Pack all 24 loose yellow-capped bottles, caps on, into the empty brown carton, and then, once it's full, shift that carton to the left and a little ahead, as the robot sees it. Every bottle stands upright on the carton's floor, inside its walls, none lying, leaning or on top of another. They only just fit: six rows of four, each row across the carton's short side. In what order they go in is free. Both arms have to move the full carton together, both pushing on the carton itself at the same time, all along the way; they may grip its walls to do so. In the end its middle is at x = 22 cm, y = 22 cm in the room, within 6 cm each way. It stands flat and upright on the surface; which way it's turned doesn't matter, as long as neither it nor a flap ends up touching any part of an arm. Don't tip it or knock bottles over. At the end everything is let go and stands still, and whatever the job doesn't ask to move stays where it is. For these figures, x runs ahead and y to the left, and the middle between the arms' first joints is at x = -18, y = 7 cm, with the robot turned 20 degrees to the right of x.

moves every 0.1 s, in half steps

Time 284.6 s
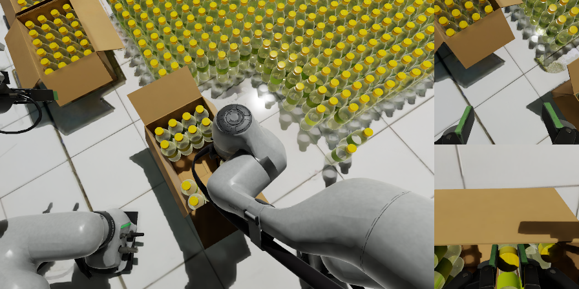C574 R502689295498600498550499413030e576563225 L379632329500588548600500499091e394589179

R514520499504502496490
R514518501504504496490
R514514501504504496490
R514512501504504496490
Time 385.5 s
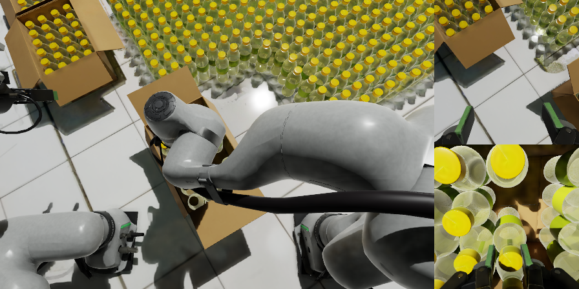C574 R466692306499600501548501412038e560568259 L379632329500588548600500499091e394589179

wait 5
R500482500
R500464500
R504432500
R506402500
R523400511498498500500
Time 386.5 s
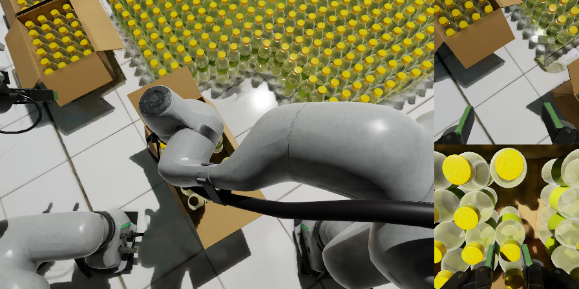C574 R466685307500600501547501412038e561567257 L379632329500588548600500499091e394589179

R541410523498494500500
R564440536496492500500
R575466543496490500500
R583484545494490502516
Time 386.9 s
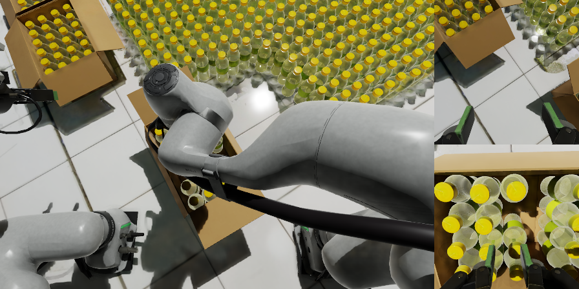C574 R473676314501600502549501413039e566565252 L379632329500588548600500499091e394589179

R587494544494490502516
R588496542496490502514
R588494542496490502500
R584494539498490502500
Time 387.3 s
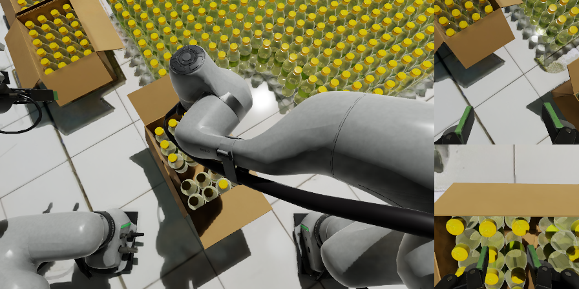C574 R486676323502600501552500415054e569564251 L379632329500588548600500499091e394589179

R584494539498490504500
R582494541498490504500
R582494541498490504500
R579494543498490504500
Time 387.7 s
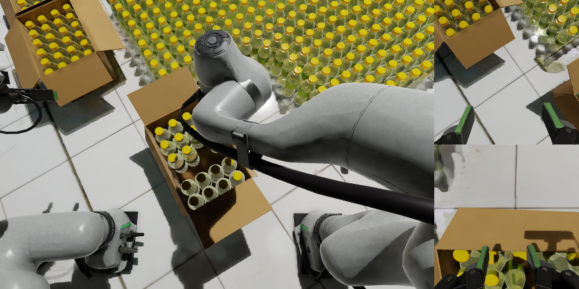C574 R498676331502600501555499416054e572563250 L379632329500588548600500499091e394589179

R577494543498490504500
R577494543498490506500
R577496543498490506500
R577496543498490506500
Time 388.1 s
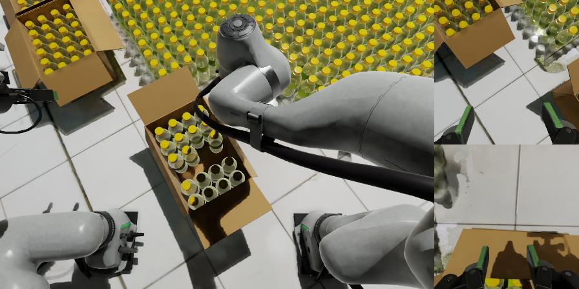C574 R510676340502600500558499418054e574563251 L379632329500588548600500499091e394589179

R575496543500490504500
R573496545500490504500
R573496545500490504500
R575496547500490504500
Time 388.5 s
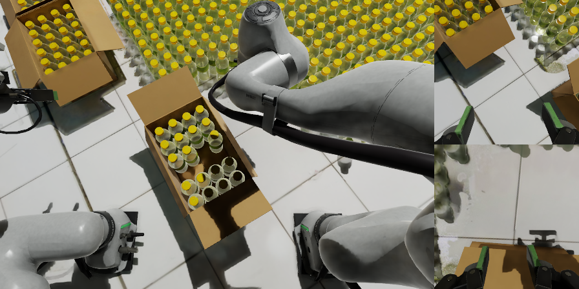C574 R522676347502600500560499420054e575563252 L379632329500588548600500499091e394589179

R575496551500488504500
R573496555500488504500
R571496557500488504500
R568498560500488504500
